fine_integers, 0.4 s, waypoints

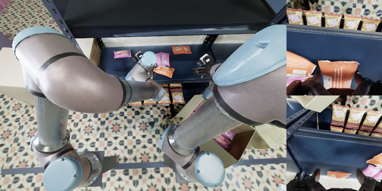R 554 -414 103, 68 5 -73, -13 99 -5, 87. L 630 -65 17, 49 1 -87, -10 99 -4, 86. Camera 65 -19 747, 43 -2 -90, -3 -100 1
55432,-41351,10345,-1817,23875,11,8743,62976,-6550,1678,-1428,26207,-236,8616

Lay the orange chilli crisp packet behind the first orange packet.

55435,-41356,10361,-1812,23860,-2,8748,63197,-6607,1225,-1428,26209,-235,3413
